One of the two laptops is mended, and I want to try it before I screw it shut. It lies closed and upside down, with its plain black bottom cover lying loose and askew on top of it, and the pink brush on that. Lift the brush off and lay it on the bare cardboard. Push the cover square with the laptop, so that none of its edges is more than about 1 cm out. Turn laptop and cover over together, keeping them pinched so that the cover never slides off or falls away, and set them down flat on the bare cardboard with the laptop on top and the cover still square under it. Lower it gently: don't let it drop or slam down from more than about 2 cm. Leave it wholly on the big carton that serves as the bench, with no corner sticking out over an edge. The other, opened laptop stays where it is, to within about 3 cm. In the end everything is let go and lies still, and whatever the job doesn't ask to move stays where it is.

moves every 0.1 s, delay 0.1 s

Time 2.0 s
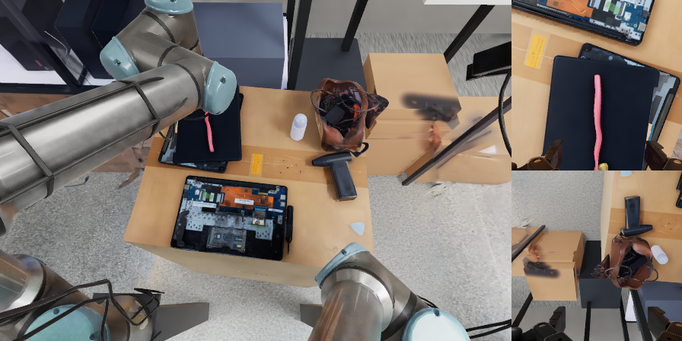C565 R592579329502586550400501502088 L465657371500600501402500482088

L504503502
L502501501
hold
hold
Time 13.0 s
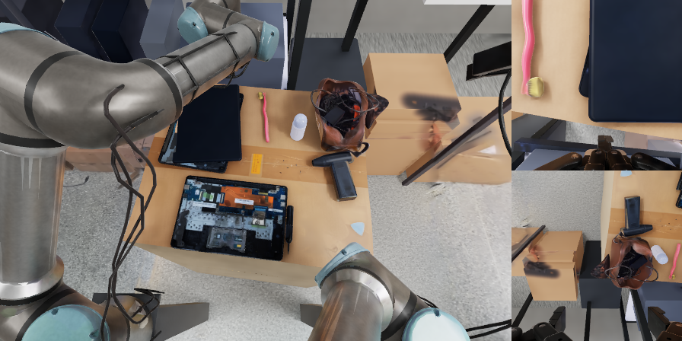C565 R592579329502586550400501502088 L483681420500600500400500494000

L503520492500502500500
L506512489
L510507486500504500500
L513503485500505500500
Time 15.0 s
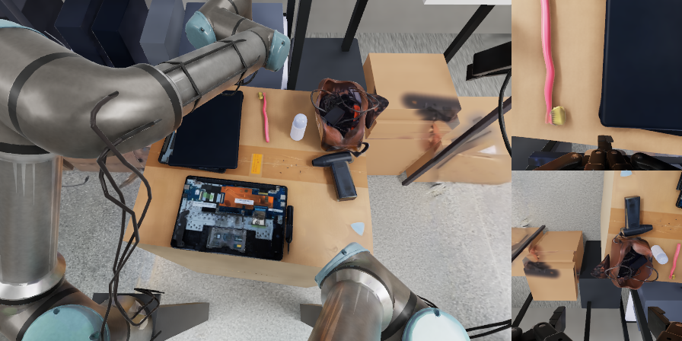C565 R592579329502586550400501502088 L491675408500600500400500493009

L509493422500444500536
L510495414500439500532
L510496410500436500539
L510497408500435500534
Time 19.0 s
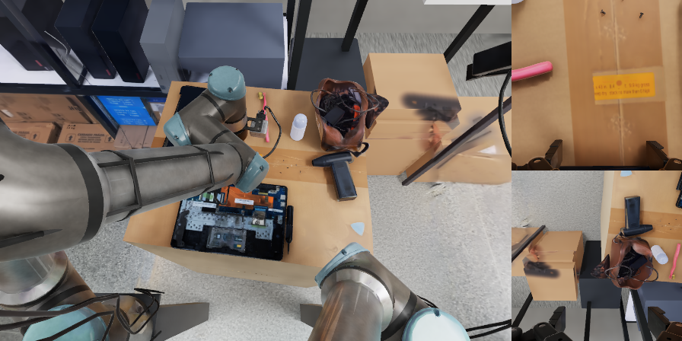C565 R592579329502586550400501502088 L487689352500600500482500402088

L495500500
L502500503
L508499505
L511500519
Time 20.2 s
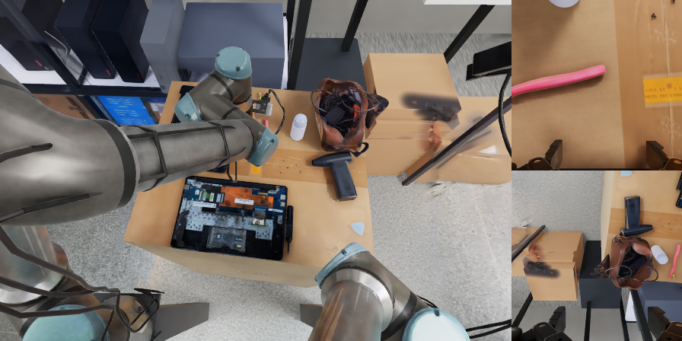C565 R592579329502586550400501502088 L490689366500600500482500402088

L500501502
hold
hold
hold
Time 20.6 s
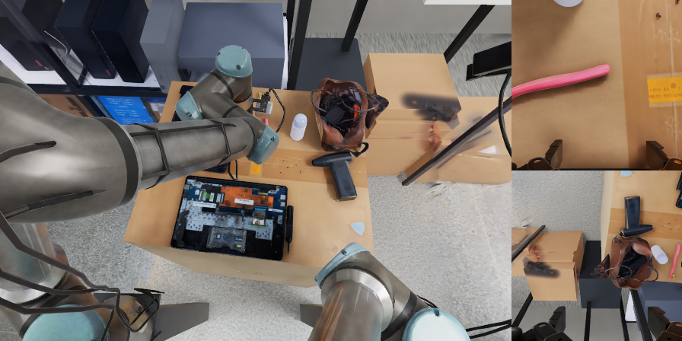C565 R592579329502586550400501502088 L490689366500600500482500402088

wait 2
L497500500
L494500501
L492500501
L491500501
L490500501
L490499501
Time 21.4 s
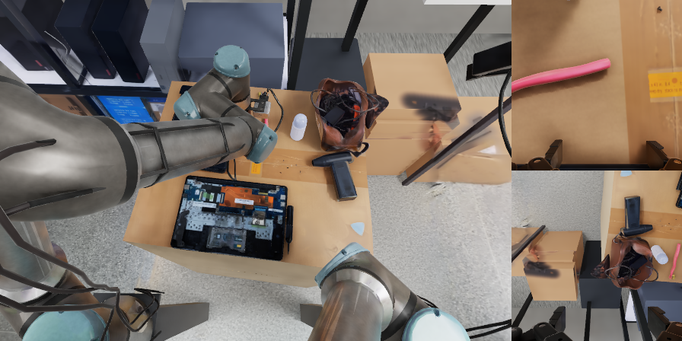C565 R592579329502586550400501502088 L489690367499600499482499402088

L489499502
L488499502
L485499503
L484499503
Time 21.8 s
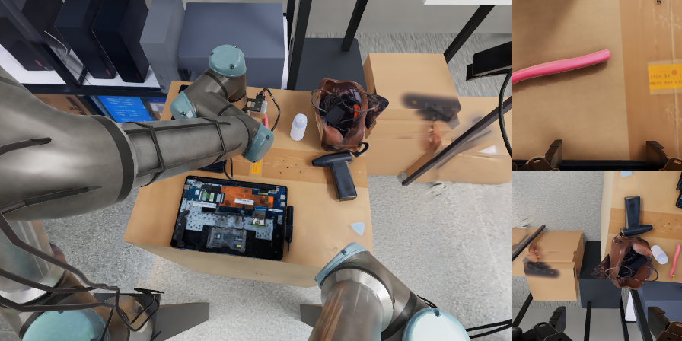C565 R592579329502586550400501502088 L486690367500600500482499402088

L482499503
L482499503
L481499503
L481499503
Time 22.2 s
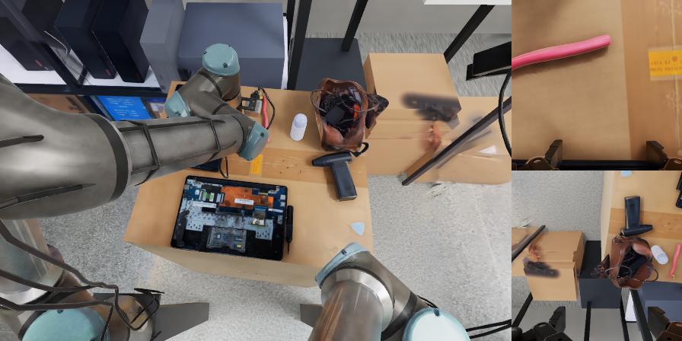C565 R592579329502586550400501502088 L482690368500600500482499402088

L481499503
L481499503
L481499503
L481499503
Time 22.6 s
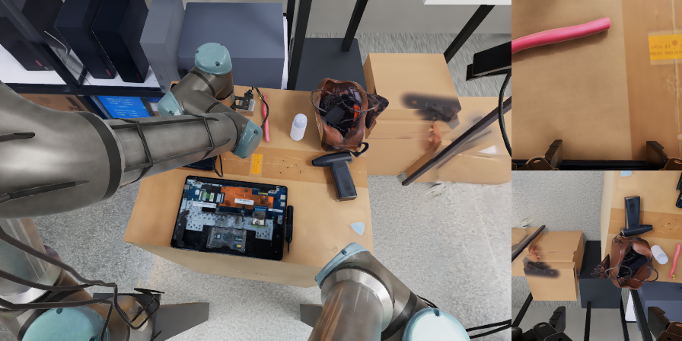C565 R592579329502586550400501502088 L478690369500600500482499402088

L481499503
L480499503
L480499503
L480499503
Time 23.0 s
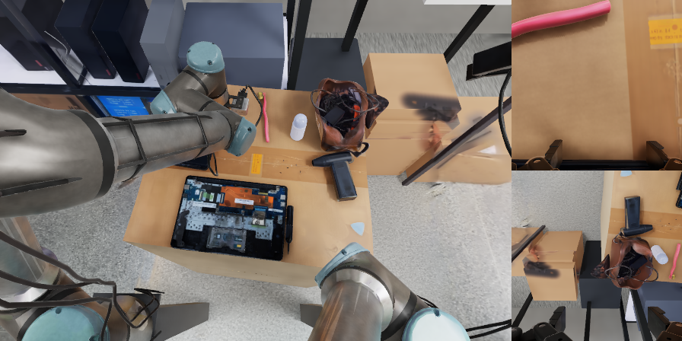C565 R592579329502586550400501502088 L474690369500600500482500402088

L480499502
L481499502
L481499502
L481499503
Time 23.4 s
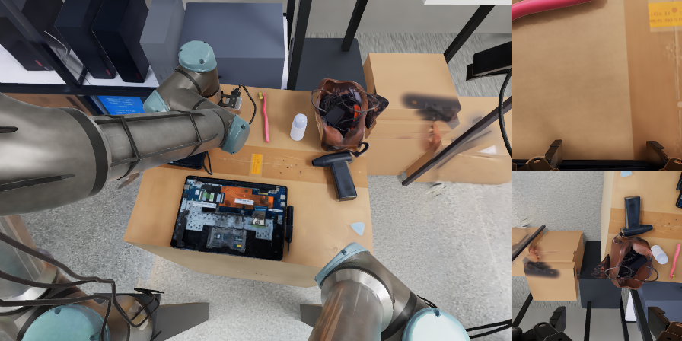C565 R592579329502586550400501502088 L470690370500600500482499402088

L481499503
L481499503
L485499502
L489499501
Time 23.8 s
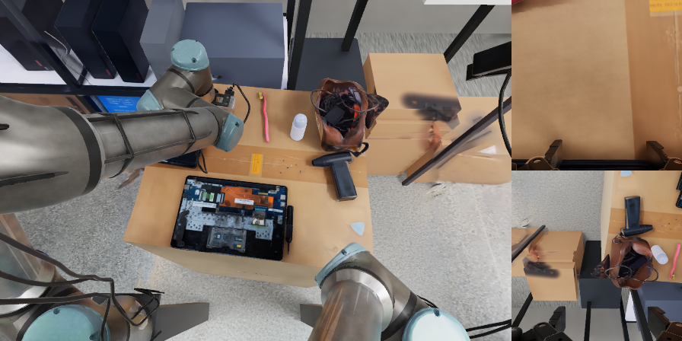C565 R592579329502586550400501502088 L466689371500600500482500402088

L497489500
L503480499
L505460499
L505443500501501500500
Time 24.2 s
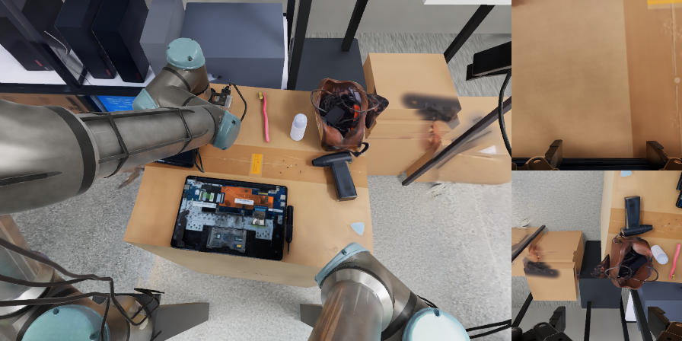C565 R592579329502586550400501502088 L464687371499600499482499402088

L496443501501512500500
L486449502501523500500
L471461504500539500491
L460470506500551499491
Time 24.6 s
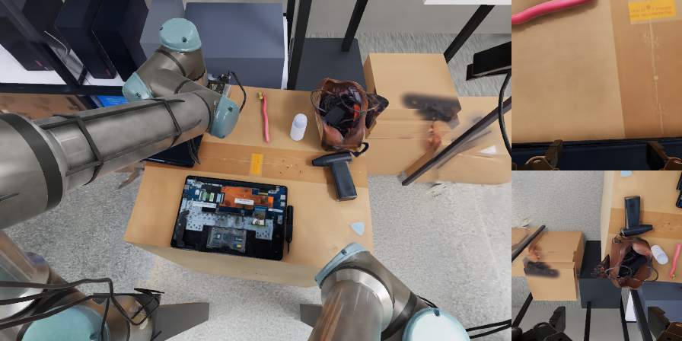C565 R592579329502586550400501502088 L463674371499600500471500404088

L451476508500560499486
L446479508500566499486
L443480509500569499487
L442481509500571500490
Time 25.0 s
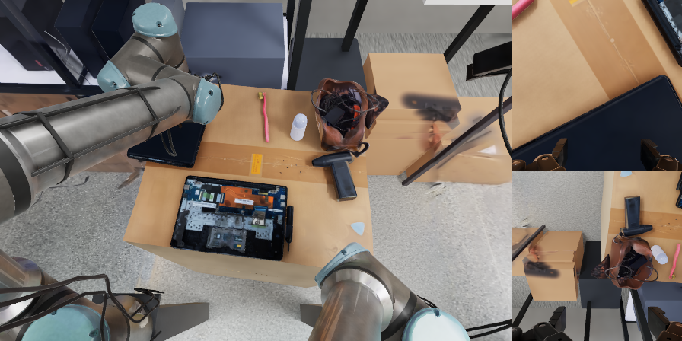C565 R592579329502586550400501502088 L450669373500600500428500431076

L445482508500567500489
L448483508500564500491
L454485507500556500491
L460486506500550500493
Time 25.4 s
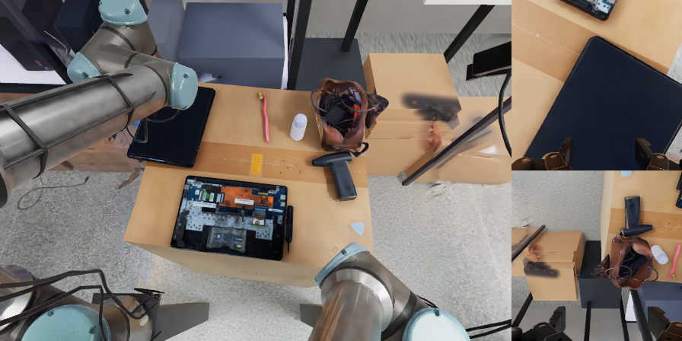C565 R592579329502586550400501502088 L437665375500600499402500479066

L468489505500540500494
L475491504501532499500
L483493503501522499500
L490495503501513499500
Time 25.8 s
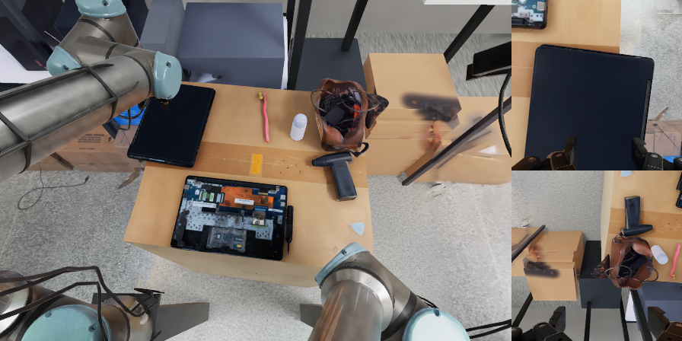C565 R592579329502586550400501502088 L429663376500600500401500511061

L496496502500507500500
L499497502500503500500
L501498501
L501499501
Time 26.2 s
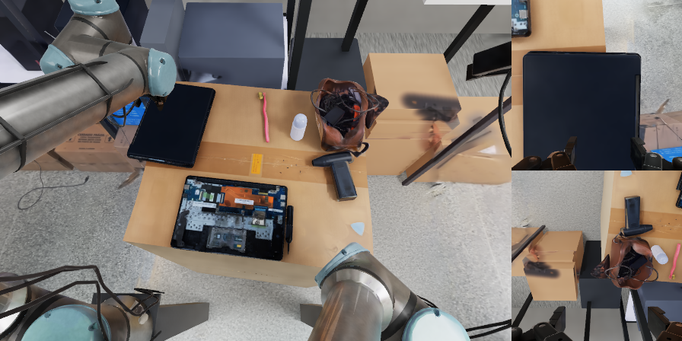C565 R592579329502586550400501502088 L428662376500600500401500517060

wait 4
L497501501499500496500
L493502502499500492500
L485504505497500484500
L478505507496500477500
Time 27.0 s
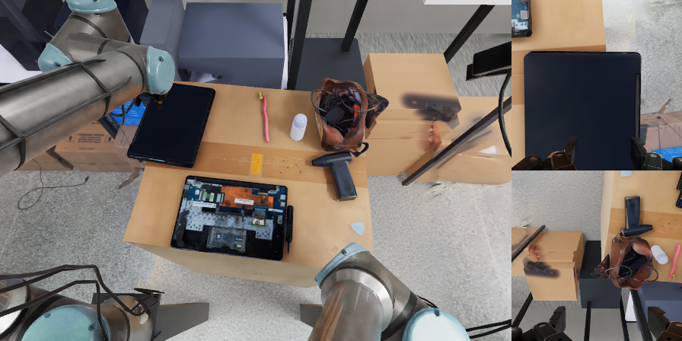C565 R592579329502586550400501502088 L427662377504600499402504517060

L469506511495500469500
L462507513494500462500
L455508515493500454500
L449508517492500449500
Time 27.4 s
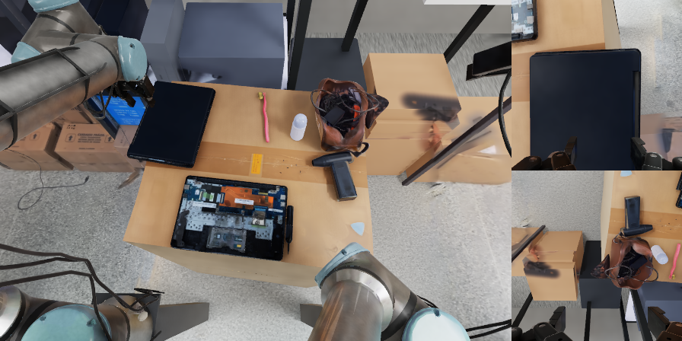C565 R592579329502586550400501502088 L420664379530595493406530517060

L445508519492499445500
L441507520491499443500
L445510519491498442500
L449514518491498443500
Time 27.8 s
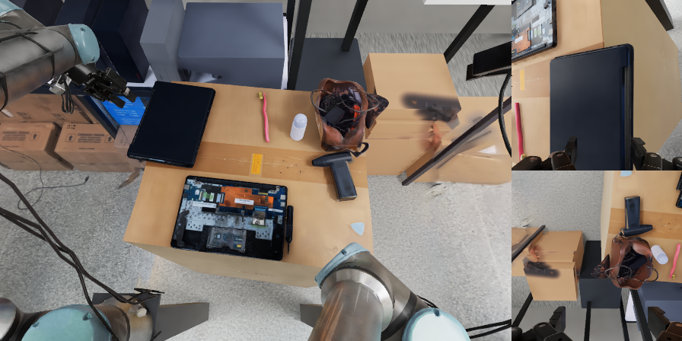C565 R592579329502586550400501502088 L407666383568571485430570513060

L468526513492497445500
L486537509492497448500
L501544504493497453500
L511548501493497458500
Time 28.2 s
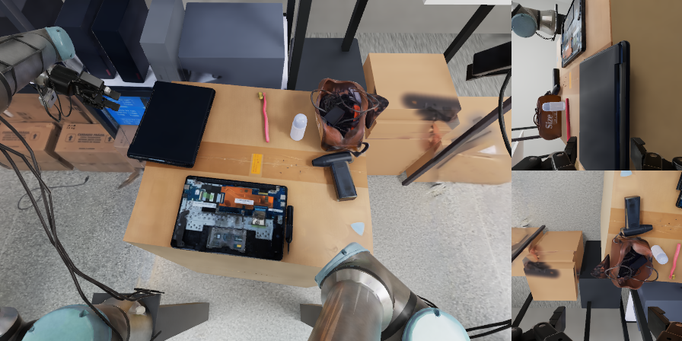C565 R592579329502586550400501502088 L401673386593533481468594506060

L514543500494497466500
L514537499495498473500
L510526499497498482500
L507517500498499489500
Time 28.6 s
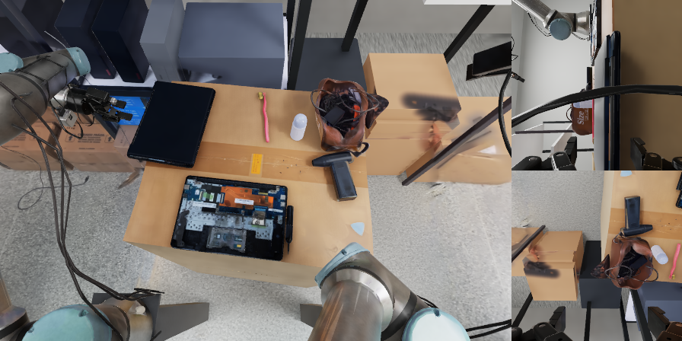C565 R592579329502586550400501502088 L404683385598505481495600501060

L504509500499499494500
L502505500499499497500
L501503500
hold
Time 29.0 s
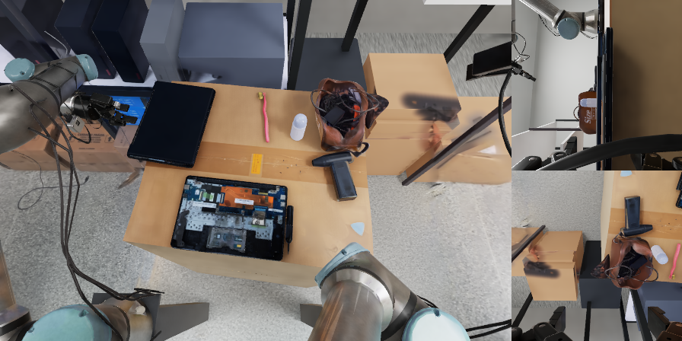C565 R592579329502586550400501502088 L405685385598500482500600500060

hold
hold
hold
hold
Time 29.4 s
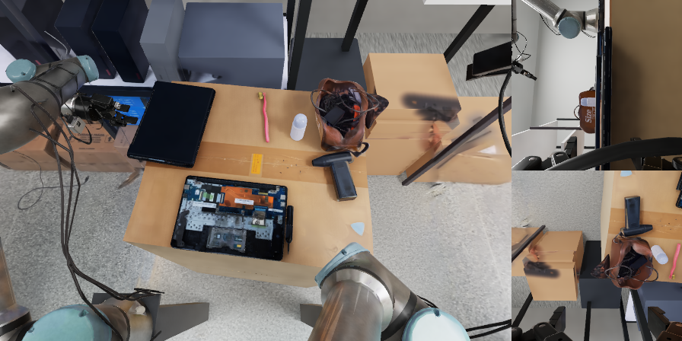C565 R592579329502586550400501502088 L405685385598500483500600499060

hold
L511499498
L522498495
L534497493500500500490
L541496493501500500490
L545497492501500500482
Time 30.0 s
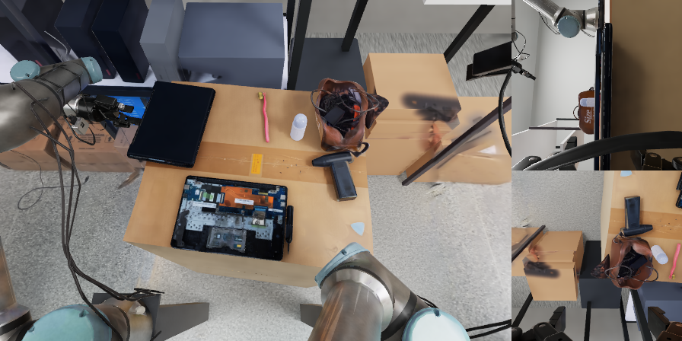C565 R592579329502586550400501502088 L411685384598500483500600499060

L546497492501500500482
L536498494501500500460
L525498496500500500460
L514498497500500500460
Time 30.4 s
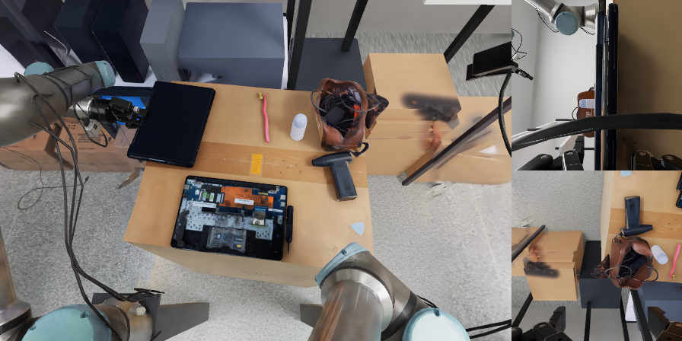C565 R592579329502586550400501502088 L421685383598500483500600500042

L507498499500500500460
L503498499500500500470
L502498500500500500478
L501498500501500500478
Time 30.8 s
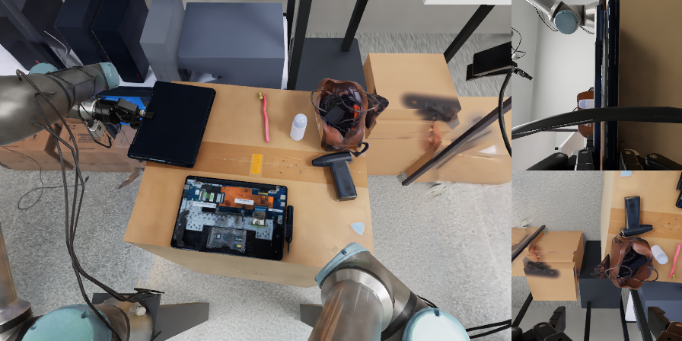C565 R592579329502586550400501502088 L422685382599500483500600499023

L500498500501500500478
hold
hold
hold
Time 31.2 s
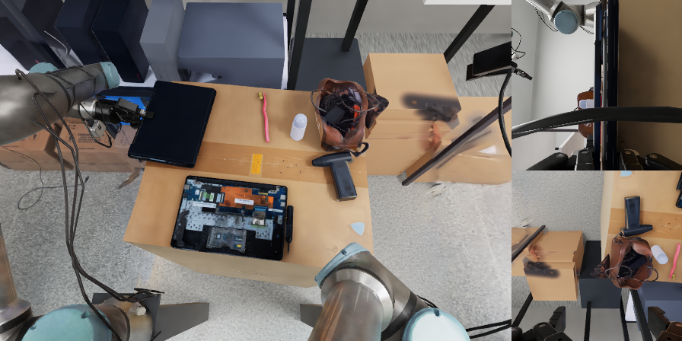C565 R592579329502586550400501502088 L422684382599500483500600500023

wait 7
L500496501500500502490
L500491501500500504490
L501478500501500510490
L502467500502500515490
L503453499503500521490
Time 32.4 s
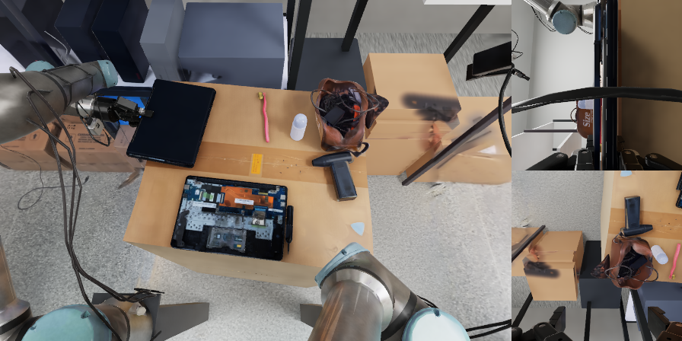C565 R592579329502586550400501502088 L422682382598505483495600501023

L505442499504500527490
L509432498505500532490
L511425498506499537490
L515422498507499541490
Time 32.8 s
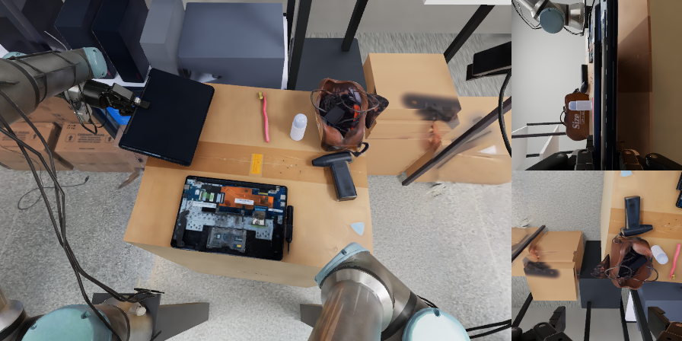C565 R592579329502586550400501502088 L423668382594528482473596505023

L518421497508498544490
L523426497509498546490
L526430497509498547490
L529438496508496548490
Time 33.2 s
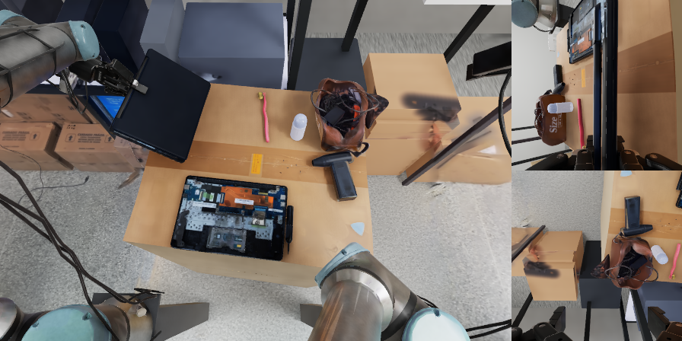C565 R592579329502586550400501502088 L427650381577561484440579510023

L532445496507495548490
L533454496504490547490
L534460495502484546490
L533468495499475543490
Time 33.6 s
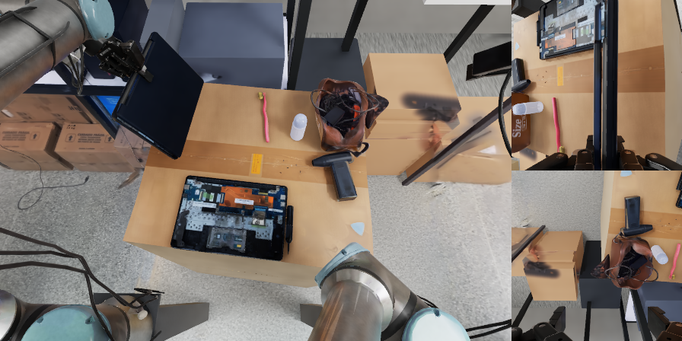C565 R592579329502586550400501502088 L435637380547588490413548510023

L532474495497467540490
L529480496496458535490
L526485496496450530490
L521489496496442523490
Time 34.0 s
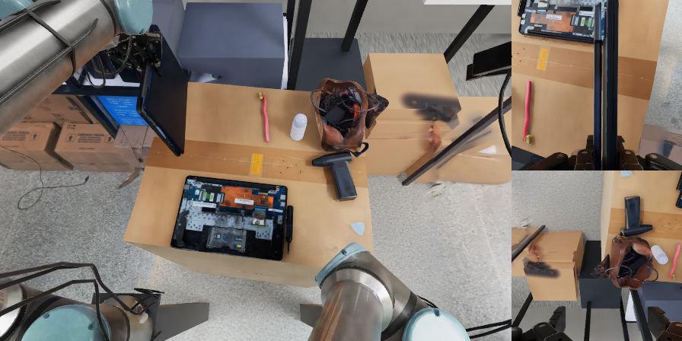C565 R592579329502586550400501502088 L442632378518598496403517481023

L516491497497437518490
L511493498497431511490
L507494499497427507490
L504495499497423504490
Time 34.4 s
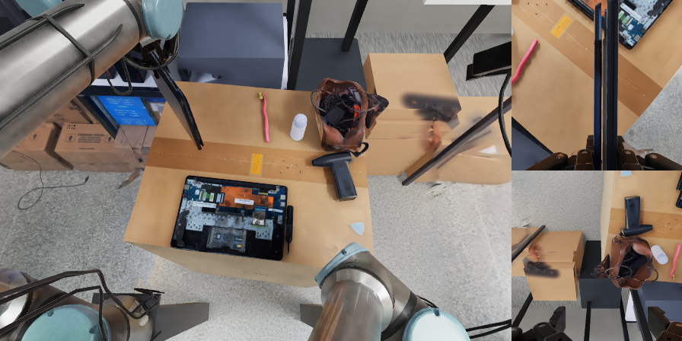C565 R592579329502586550400501502088 L445630378505600499425503434023

L503495499497420502490
L502496499497419501490
L502496499497418500490
L502496500497418500490
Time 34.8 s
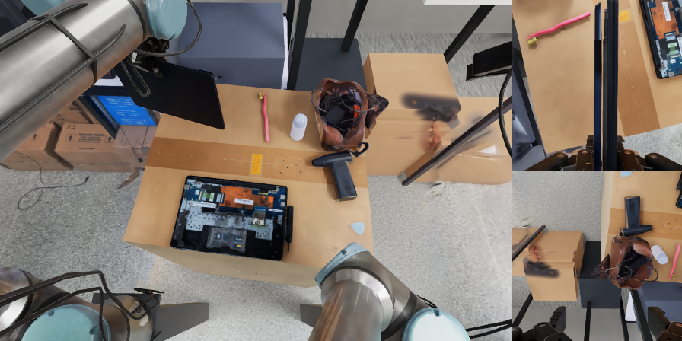C565 R592579329502586550400501502088 L445629377503600499483500402023

L502496500498419500490
L500496500497421499490
L499496500496424497490
L494497500494428492490
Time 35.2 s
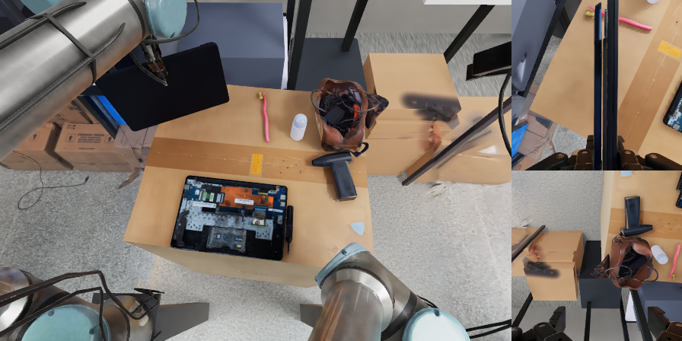C565 R592579329502586550400501502088 L445629377504600499548497412023

L489498501492432488490
L484501503489439481490
L479504504487445476490
L475512504484454470490
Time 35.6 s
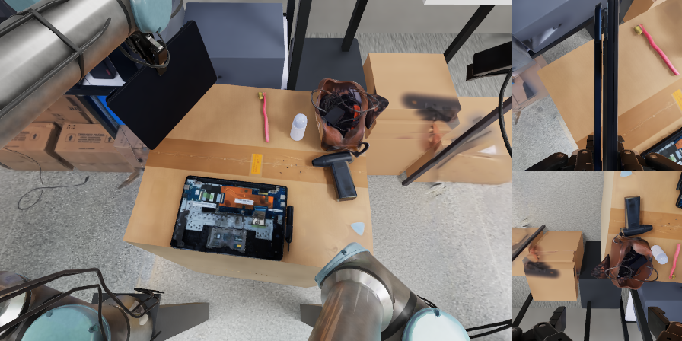C565 R592579329502586550400501502088 L442628378516599497586485451023

L471517505483461465490
L469526505483472461490
L468533506485480457490
L468543506488488454490
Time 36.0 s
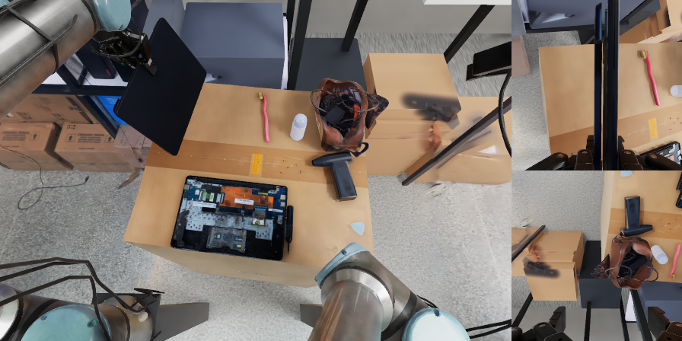C565 R592579329502586550400501502088 L435633379545589493587454483023

L468550506491493452490
L471559506493496451490
L473565505494497451490
L477569505494498452490
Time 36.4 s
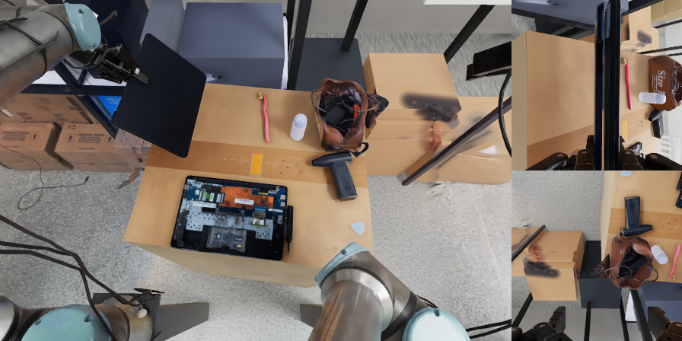C565 R592579329502586550400501502088 L428646380576564489563423492023

L480570505495498453490
L484569505495498456490
L488568504496497459490
L491562504496497465490
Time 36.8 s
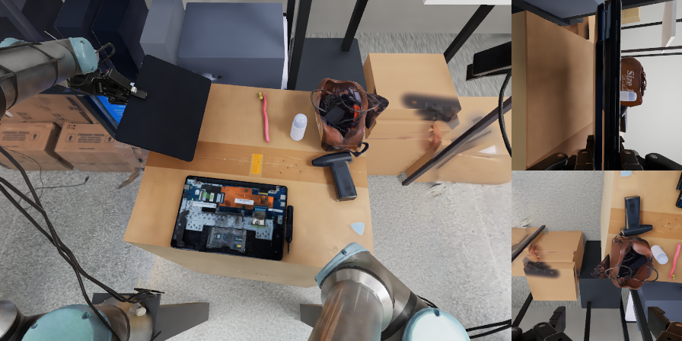C565 R592579329502586550400501502088 L424663380594530486530405496023

L494556503496497469490
L496544503497497476490
L498534502498498482490
L499522501498499488490
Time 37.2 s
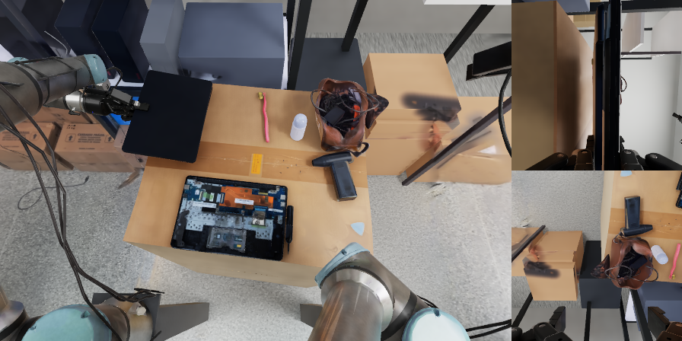C565 R592579329502586550400501502088 L422675381599506487506400499023

L500514501499499493490
L501508500499499496490
L501504500
L501502500
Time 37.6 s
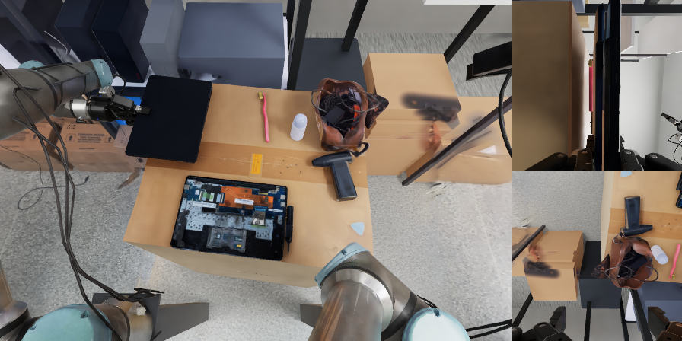C565 R592579329502586550400501502088 L422678381599500488500400500023

hold
hold
hold
hold
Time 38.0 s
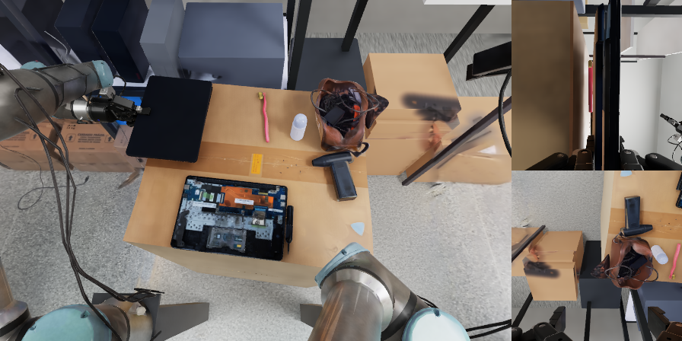C565 R592579329502586550400501502088 L422679381599500489500400500023

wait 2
L500504500
L500508500
L500511500
L500513500
L500512500
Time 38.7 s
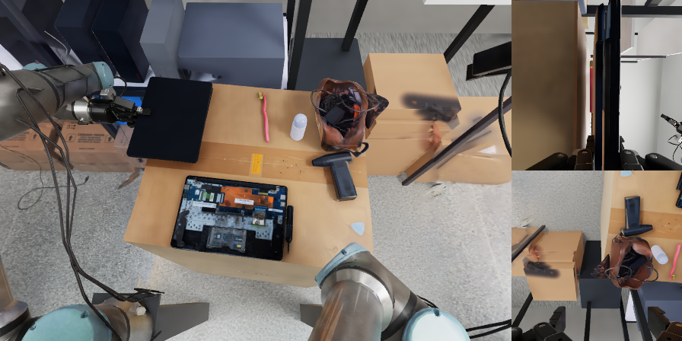C565 R592579329502586550400501502088 L422681381599500489500400500023

L500512500
L500511500
L500511500
L500508500
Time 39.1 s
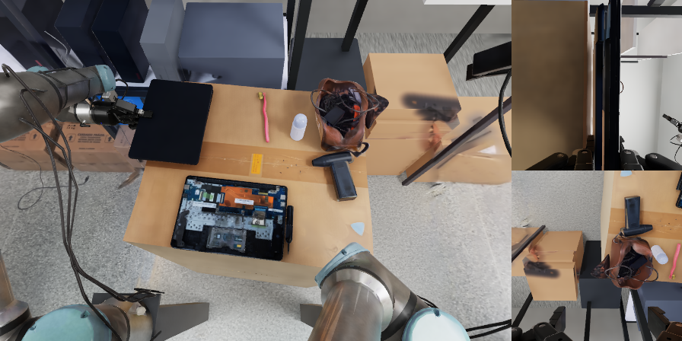C565 R592579329502586550400501502088 L422683381599500489500400500023

L500505500
L500503500500501500526
L500502500500501500526
L500501500500501500526
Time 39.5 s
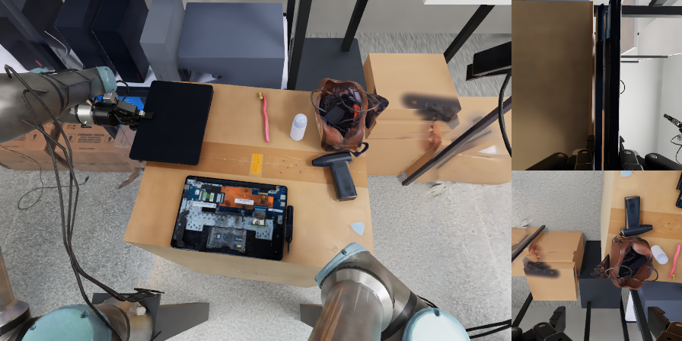C565 R592579329502586550400501502088 L422685381599500488500400500022

L500500500500500500526
L500500500500500500522
L500500500500500500506
hold
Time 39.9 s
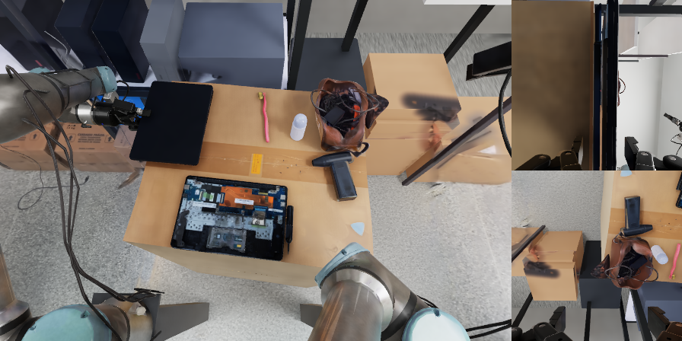C565 R592579329502586550400501502088 L422685381599500488500400500048

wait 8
L487500501
L473500503
L454500505500500500510
L439500507500500500510
L444500505505504504513
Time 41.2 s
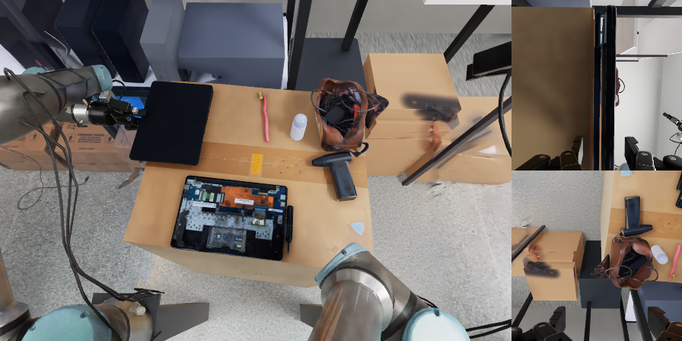C565 R592579329502586550400501502088 L415685382599500488500400500048

L453501504510508508513
L469501501518515514510
L481502500524521520506
L488502500530527524508
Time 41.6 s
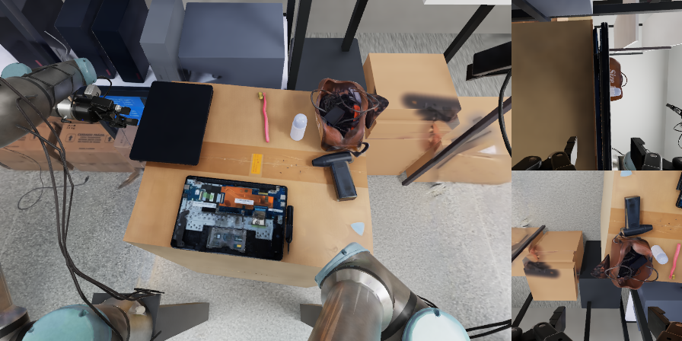C565 R592579329502586550400501502088 L405685383598508480506401491062

L493501501534530528507
L495502500536532529508
L496502501538533530506
L496502502539534531508
